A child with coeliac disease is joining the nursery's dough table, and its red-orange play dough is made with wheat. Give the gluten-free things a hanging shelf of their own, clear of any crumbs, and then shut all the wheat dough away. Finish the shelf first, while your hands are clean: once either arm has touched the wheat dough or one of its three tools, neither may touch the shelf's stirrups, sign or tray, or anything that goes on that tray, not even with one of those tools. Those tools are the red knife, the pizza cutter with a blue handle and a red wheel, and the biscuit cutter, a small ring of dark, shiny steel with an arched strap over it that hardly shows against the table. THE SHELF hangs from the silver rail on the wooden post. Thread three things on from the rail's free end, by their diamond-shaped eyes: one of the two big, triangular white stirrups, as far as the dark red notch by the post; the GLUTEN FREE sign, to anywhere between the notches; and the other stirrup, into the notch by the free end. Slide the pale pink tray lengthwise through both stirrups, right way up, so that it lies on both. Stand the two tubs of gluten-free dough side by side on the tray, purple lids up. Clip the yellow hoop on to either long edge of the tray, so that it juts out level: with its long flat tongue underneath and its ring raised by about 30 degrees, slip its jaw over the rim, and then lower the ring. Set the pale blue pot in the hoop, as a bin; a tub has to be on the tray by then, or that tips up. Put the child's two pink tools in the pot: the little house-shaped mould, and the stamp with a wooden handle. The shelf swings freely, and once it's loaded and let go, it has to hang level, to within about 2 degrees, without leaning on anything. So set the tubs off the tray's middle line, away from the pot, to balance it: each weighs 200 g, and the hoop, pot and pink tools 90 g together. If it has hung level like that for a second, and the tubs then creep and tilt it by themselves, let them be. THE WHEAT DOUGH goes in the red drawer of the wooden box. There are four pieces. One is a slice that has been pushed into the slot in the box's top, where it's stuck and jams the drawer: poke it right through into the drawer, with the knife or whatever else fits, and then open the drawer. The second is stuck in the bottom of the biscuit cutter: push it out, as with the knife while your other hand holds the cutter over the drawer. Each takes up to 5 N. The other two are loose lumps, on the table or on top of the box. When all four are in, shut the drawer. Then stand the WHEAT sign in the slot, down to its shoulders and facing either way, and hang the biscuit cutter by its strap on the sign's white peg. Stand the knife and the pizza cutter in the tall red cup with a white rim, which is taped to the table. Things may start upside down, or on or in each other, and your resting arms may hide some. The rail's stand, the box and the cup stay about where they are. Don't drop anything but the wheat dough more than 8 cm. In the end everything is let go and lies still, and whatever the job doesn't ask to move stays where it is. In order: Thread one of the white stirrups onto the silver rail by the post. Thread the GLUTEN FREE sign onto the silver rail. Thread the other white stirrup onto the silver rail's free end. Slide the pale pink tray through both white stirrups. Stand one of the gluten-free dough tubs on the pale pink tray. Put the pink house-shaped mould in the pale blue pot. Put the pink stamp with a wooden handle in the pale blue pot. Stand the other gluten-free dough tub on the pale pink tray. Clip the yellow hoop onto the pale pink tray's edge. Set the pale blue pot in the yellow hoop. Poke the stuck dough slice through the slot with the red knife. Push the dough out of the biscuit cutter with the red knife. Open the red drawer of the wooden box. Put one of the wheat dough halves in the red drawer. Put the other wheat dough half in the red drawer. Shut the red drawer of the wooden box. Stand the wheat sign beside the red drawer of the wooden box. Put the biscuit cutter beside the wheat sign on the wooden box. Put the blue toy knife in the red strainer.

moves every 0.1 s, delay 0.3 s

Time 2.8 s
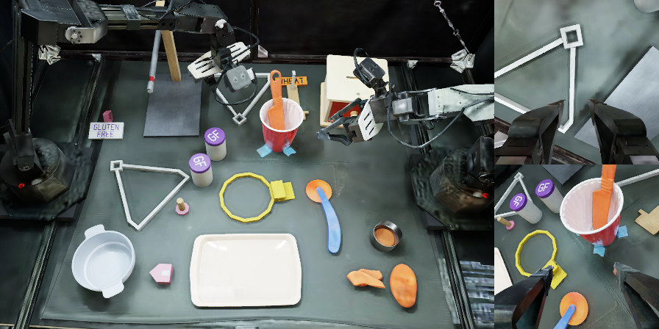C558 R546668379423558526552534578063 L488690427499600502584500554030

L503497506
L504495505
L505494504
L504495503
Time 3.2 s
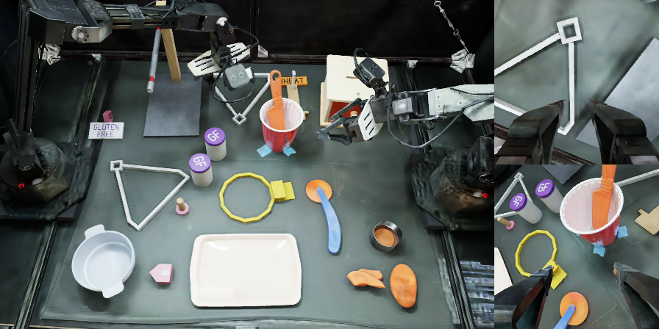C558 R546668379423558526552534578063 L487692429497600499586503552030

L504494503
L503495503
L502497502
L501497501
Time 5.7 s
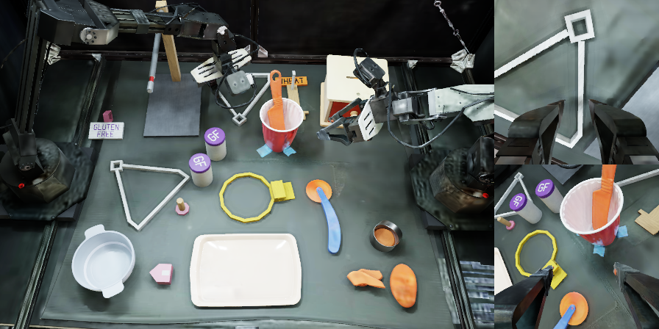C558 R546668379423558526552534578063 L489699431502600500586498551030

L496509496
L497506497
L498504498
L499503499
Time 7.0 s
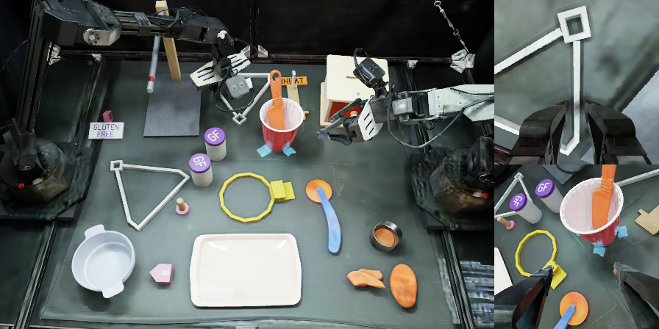C558 R546668379423558526552534578063 L488702430500600499586500551006

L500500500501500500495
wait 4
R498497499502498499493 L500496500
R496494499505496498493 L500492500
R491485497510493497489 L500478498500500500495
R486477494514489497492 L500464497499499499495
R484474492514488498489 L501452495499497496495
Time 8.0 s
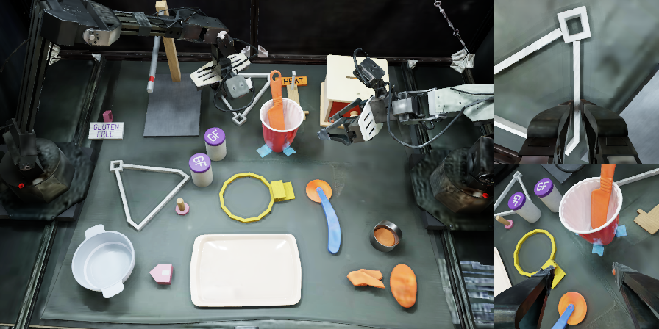C558 R547669380424560526552531580057 L488702430500600499586500551006

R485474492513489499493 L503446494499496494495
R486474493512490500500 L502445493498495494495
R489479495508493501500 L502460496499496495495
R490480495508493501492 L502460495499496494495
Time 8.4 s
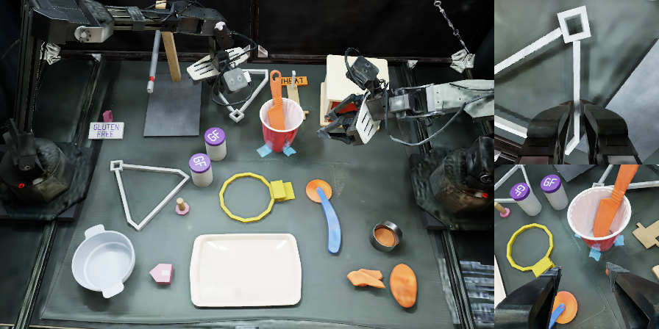C558 R543664378425560526543515589043 L486692427500600496585502553007

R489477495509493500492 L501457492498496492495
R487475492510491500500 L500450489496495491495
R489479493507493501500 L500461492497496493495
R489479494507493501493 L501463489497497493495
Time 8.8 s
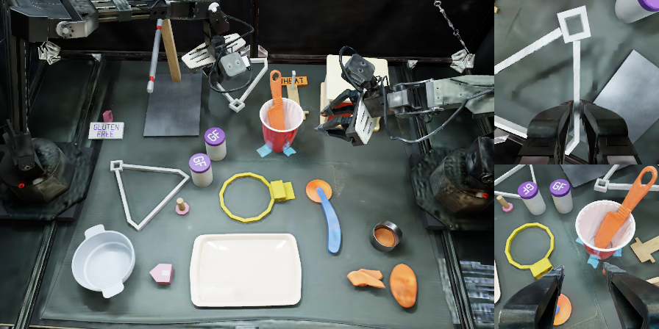C558 R541660377424560526535504594036 L486680424504600492583501556006

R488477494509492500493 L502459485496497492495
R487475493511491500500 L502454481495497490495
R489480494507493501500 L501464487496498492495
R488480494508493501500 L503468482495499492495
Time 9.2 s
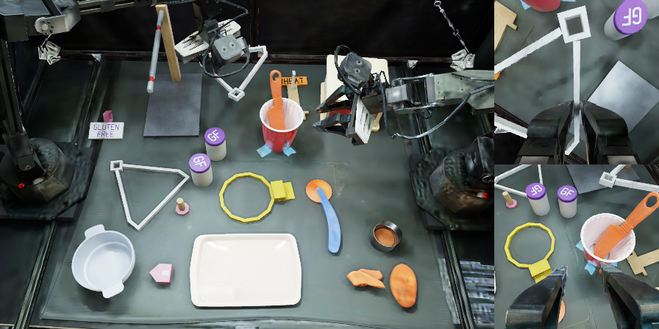C558 R539655375423559525526493596029 L486669419512599487581498559006

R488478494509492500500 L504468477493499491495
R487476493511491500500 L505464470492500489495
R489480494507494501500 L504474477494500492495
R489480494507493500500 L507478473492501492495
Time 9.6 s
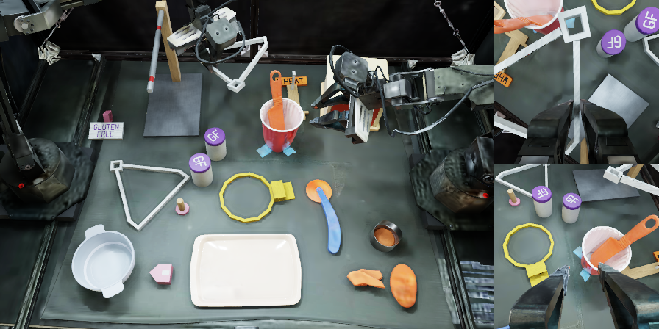C558 R536651374423559524516481597029 L486659413520596481580495560006

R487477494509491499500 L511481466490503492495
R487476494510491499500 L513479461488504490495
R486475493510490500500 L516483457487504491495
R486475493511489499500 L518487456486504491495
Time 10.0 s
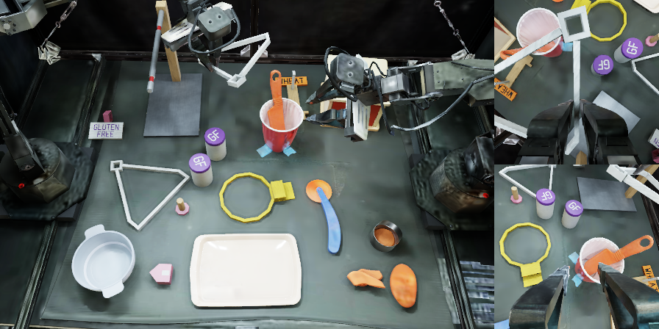C558 R534647373423559523506470595029 L488652405529591471579494561006

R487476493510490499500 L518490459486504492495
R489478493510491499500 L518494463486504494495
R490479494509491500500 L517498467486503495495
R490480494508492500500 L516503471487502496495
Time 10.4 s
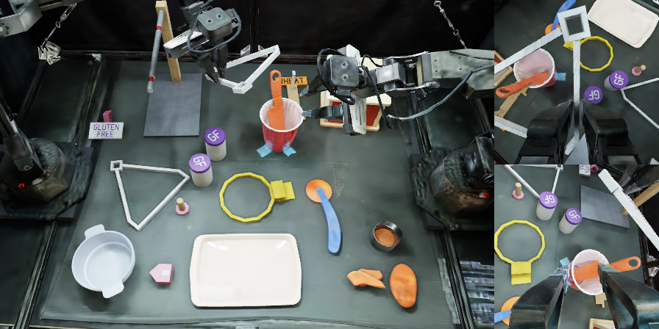C558 R530642372422559522492457590029 L493649392535583456581497559007

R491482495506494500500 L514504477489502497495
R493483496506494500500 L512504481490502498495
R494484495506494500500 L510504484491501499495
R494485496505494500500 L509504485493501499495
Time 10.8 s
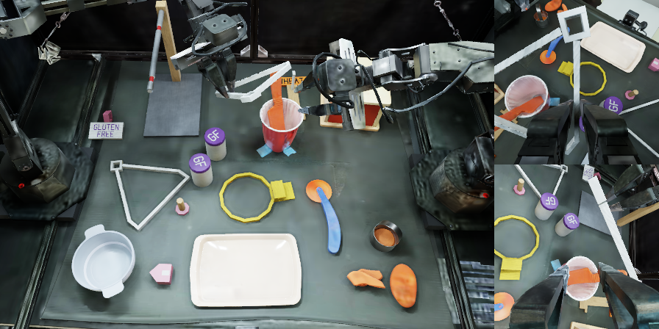C558 R528638371423560521481447583029 L498649382538573443582502557007

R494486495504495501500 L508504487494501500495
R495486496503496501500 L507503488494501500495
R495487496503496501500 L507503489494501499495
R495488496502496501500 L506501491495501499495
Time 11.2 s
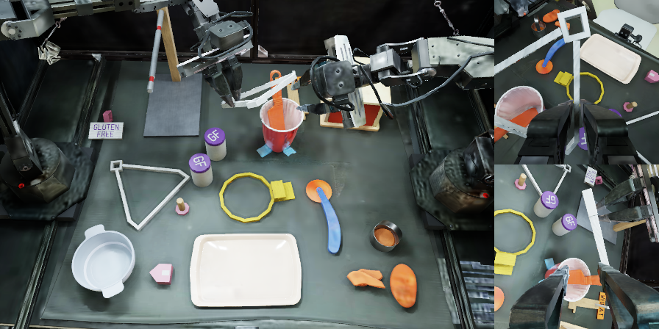C558 R527637371423561520475442578029 L500651379538569438582505557006

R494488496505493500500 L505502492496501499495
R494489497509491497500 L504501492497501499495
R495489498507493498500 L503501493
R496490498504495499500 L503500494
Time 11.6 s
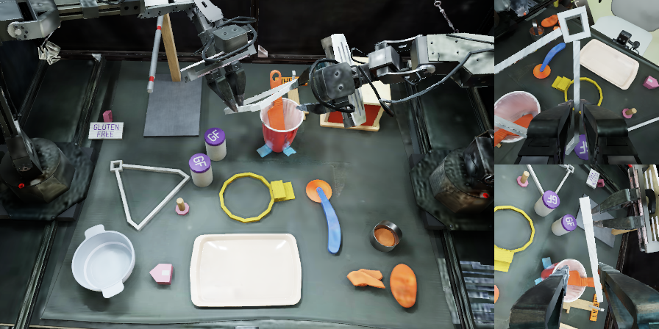C558 R526636370424562518468439573029 L501652377538566435582508557007

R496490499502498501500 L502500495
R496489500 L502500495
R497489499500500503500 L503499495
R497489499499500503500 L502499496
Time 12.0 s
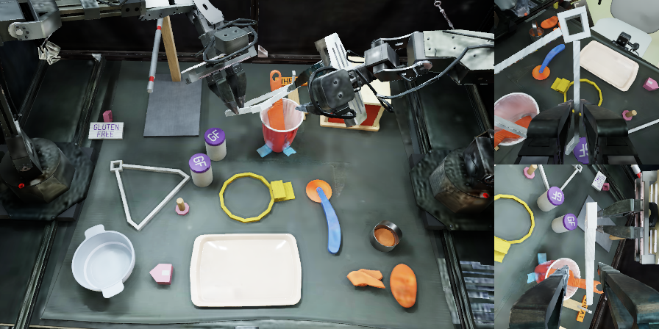C558 R526636370426565518459436565029 L501652377538566435582508557006

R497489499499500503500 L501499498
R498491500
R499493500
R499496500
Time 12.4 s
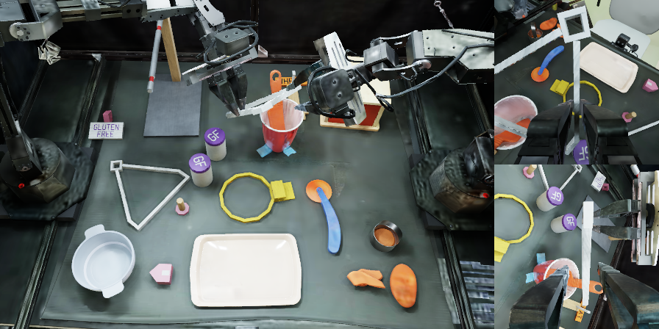C558 R525635370425564517460435565029 L502652376538565434582508556006

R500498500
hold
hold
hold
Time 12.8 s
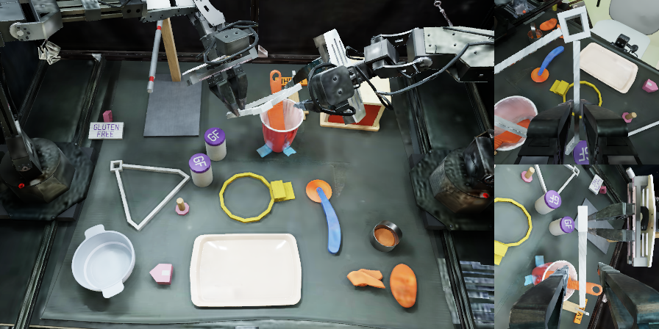C558 R525634370424563517461435565029 L502652376538565434582508556006

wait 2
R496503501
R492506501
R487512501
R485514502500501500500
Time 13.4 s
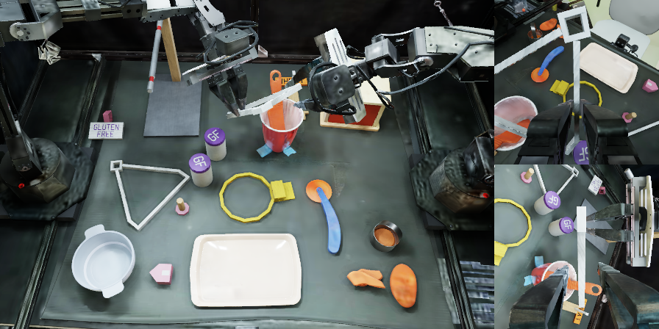C558 R525633370424563517461435565029 L502652376538565434582508556006

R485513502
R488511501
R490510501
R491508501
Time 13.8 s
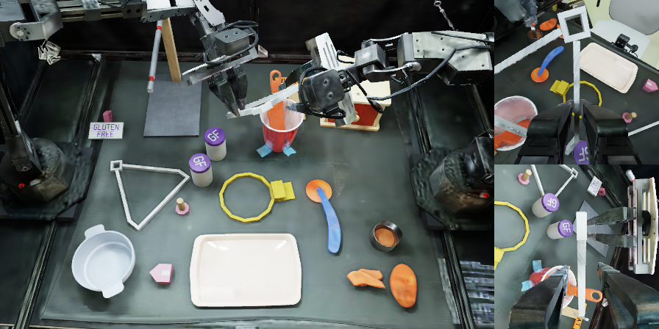C558 R520637370424562518462434565029 L502652375538565434582508556006

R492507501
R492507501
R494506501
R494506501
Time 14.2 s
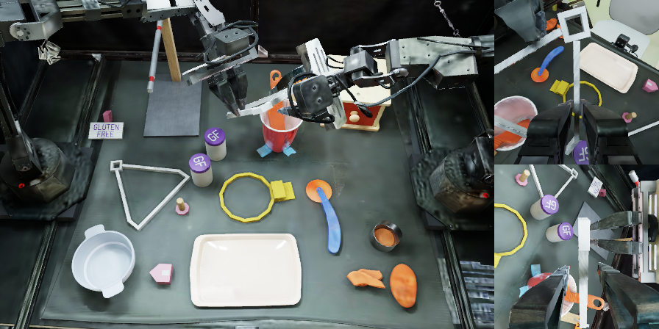C558 R517639371424562518462434565029 L502652375538565434582508556006

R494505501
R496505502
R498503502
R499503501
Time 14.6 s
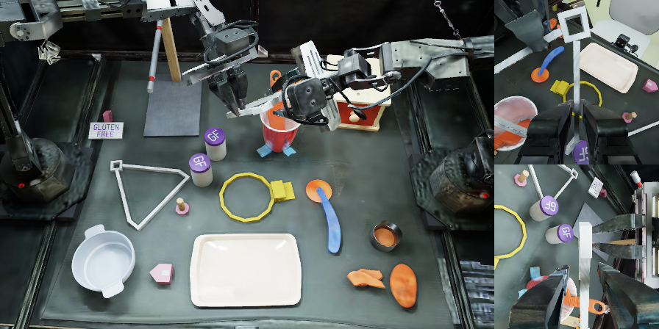C558 R516641371424562518462434565029 L502652376538565434582508556006

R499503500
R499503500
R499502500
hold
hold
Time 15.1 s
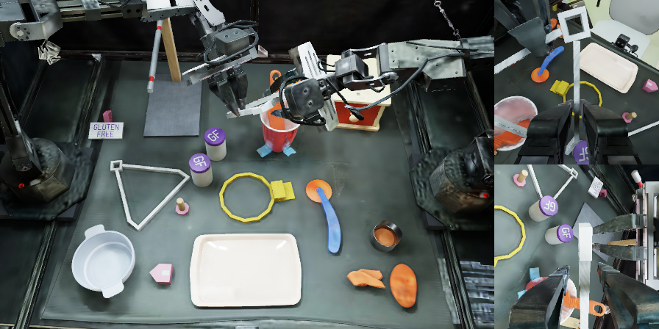C558 R515642371424562518462435565029 L502652376538565434582508556006

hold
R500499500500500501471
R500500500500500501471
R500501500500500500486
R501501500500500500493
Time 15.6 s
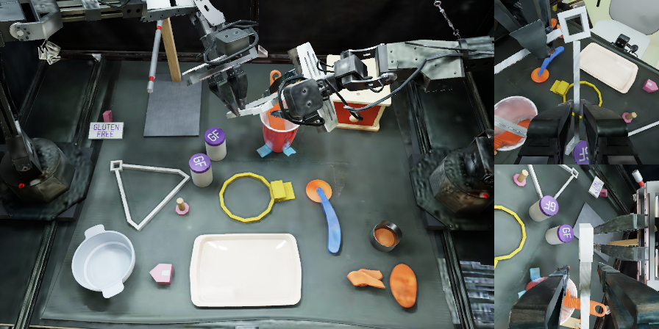C558 R515641371424562518462435565015 L502652376538565434582508556006

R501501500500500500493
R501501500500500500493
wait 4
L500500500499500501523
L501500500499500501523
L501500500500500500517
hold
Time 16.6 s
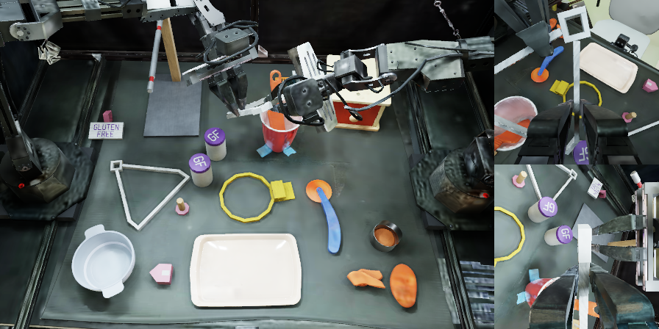C558 R515641371423562518462434565009 L502652375538565434583508556011

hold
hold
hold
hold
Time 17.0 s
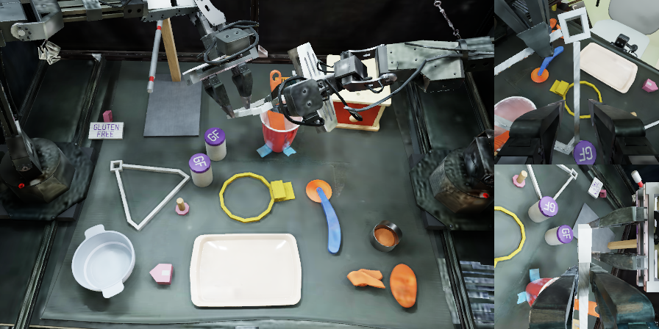C558 R515642371423562518462434565009 L502652376538565434583509555028

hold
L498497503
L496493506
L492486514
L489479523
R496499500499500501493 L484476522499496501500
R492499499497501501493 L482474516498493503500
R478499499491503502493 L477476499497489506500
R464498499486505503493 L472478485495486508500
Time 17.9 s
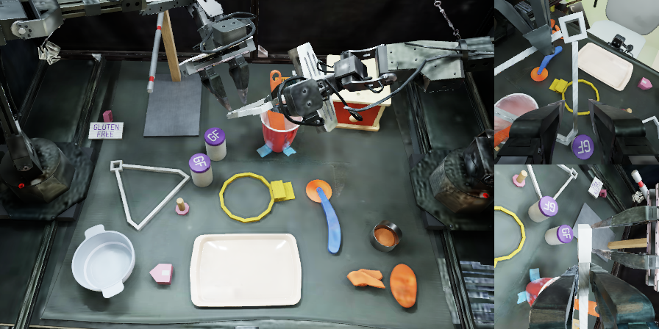C558 R515642371423562518462435566009 L499648380537564433582511556028

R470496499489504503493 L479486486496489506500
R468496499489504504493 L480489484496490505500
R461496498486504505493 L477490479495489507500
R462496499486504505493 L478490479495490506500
